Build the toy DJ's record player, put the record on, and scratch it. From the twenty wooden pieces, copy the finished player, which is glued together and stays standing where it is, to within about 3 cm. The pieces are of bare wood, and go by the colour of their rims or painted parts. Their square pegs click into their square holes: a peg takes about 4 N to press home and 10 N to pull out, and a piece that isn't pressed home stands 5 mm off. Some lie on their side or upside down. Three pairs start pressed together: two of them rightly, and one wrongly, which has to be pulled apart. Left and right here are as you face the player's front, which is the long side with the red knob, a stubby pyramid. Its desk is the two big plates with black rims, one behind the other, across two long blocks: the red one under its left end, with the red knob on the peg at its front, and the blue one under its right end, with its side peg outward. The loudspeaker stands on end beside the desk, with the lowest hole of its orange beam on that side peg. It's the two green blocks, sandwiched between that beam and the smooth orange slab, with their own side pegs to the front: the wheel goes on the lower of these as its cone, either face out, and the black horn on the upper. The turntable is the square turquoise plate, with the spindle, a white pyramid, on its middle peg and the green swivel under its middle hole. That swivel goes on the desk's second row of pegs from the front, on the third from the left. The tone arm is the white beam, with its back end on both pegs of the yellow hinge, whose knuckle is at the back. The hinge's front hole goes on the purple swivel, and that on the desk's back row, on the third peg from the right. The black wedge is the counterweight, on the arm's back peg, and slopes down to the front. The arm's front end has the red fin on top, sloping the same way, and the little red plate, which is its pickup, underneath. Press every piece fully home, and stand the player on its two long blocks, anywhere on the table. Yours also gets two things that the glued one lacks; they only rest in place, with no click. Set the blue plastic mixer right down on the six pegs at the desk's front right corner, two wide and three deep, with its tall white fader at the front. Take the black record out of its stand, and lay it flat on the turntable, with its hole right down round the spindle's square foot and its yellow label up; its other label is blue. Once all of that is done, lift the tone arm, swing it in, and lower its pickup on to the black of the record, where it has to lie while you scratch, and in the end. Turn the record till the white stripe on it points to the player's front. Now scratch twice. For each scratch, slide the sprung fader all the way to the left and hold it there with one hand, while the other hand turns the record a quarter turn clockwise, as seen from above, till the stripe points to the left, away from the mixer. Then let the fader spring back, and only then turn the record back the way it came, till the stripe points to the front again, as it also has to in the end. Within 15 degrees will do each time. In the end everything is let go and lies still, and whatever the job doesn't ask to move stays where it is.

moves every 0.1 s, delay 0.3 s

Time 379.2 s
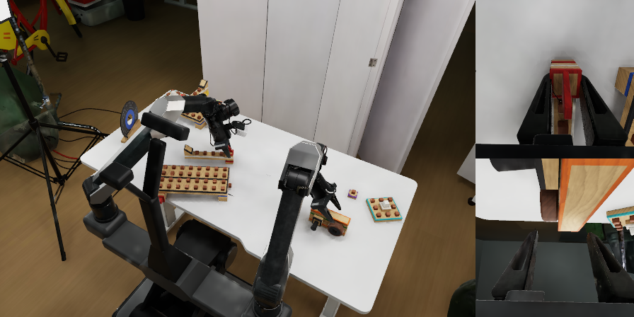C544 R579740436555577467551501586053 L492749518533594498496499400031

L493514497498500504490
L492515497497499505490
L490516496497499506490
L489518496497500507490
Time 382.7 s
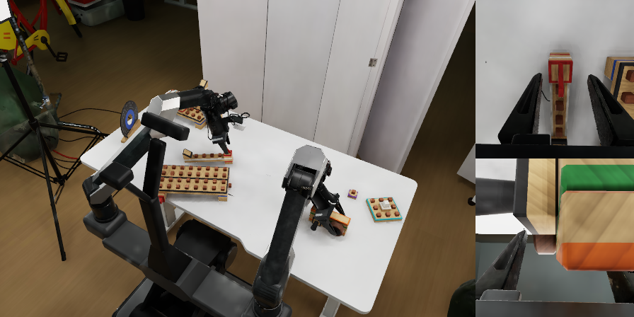C544 R583750434555577469550499586077 L490741517532595498494500400052

L499501502
hold
hold
hold
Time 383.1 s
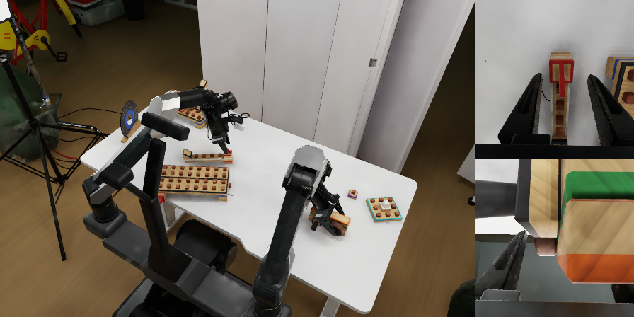C544 R583751434555577468550499586077 L490741517532595498494500400052

hold
R500500500500500500460
R500500500500500500460
R500500500500500500460
R499500500500500500460
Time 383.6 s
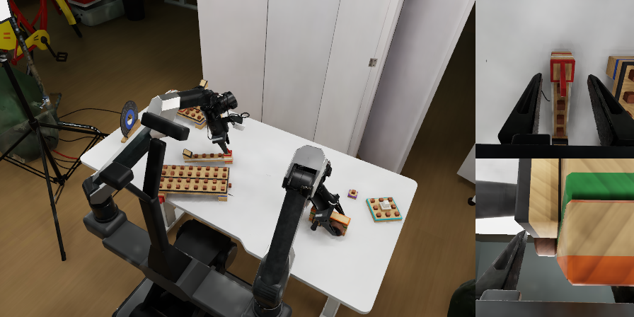C544 R583751434555577468550500586064 L490741517532595498494500400052

R500500500500500500460
R500500500500500500460
hold
hold
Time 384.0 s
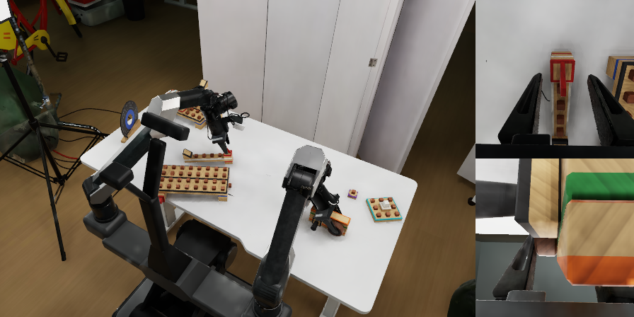C544 R583751434555577468550500586051 L490741517532595498494500400052

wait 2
R500491500 L499492494500500500508
R500481501 L498485488500500499508
R492479511502499507490 L499481479500500498505
R484480523505497513490 L501478471501500496500
R479485528506495515490 L501482465501501496500
R476491528506494516490 L498486463501501497500
